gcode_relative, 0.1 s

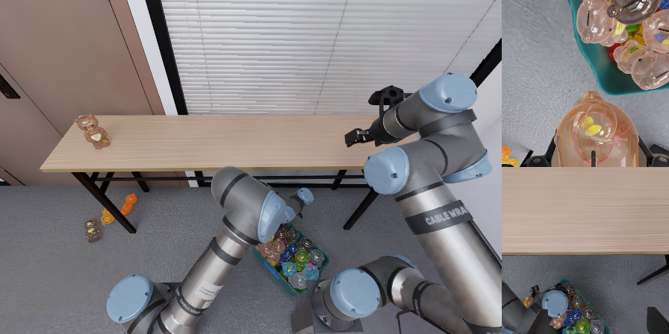R 371 -371 1072, 48 1 -88, 1 -100 0, 88. L 416 -127 457, 5 46 -89, -89 -37 -25, 67. Camera -127 -4 1559, 64 -3 -77, -2 -100 2

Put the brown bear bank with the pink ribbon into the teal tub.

T2 G91 G1 X0.3 Y-6.5 Z-5.3 A-0.1 B0.0 C0.1 S27.5
